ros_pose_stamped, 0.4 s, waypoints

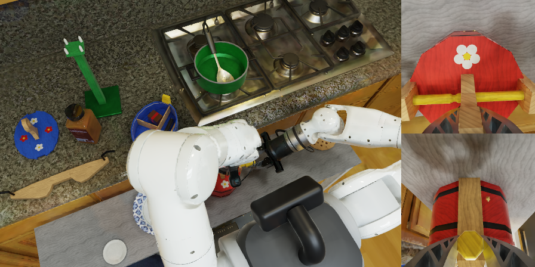R 285 -132 -14, 13 78 -62, -99 17 0, 18. L 299 -27 13, 15 -1 -99, 16 99 1, 14. Camera 1 194 977, 42 -20 -89, -43 -90 0
right_pose: {position: {x: 0.2847, y: -0.1317, z: -0.0141}, orientation: {x: -0.579, y: 0.688, z: 0.284, w: 0.333}}
right_gripper: {position: 0.0180}
left_pose: {position: {x: 0.2988, y: -0.0271, z: 0.0128}, orientation: {x: 0.081, y: 0.994, z: 0.001, w: 0.075}}
left_gripper: {position: 0.0139}

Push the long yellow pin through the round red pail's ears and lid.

right_pose: {position: {x: 0.2834, y: -0.1356, z: -0.0140}, orientation: {x: -0.579, y: 0.685, z: 0.286, w: 0.338}}
right_gripper: {position: 0.0012}
left_pose: {position: {x: 0.2970, y: -0.0292, z: 0.0130}, orientation: {x: 0.083, y: 0.994, z: -0.009, w: 0.074}}
left_gripper: {position: 0.0000}
